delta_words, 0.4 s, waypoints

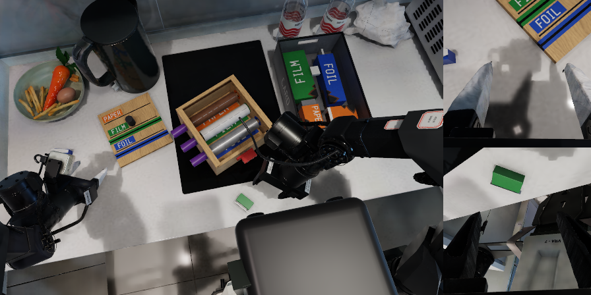R 112 648 97, -35 91 -23, 88 23 -41, 62. L -323 674 155, 17 66 73, 97 0 -22, 61. Camera 743, 0 96 29, 100 0 0

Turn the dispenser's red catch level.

R left 16 down 18 near 4 tipnear 6 cw 6 tipright 2 open 1 L left 53 down 10 away 14 ccw 4 open 1
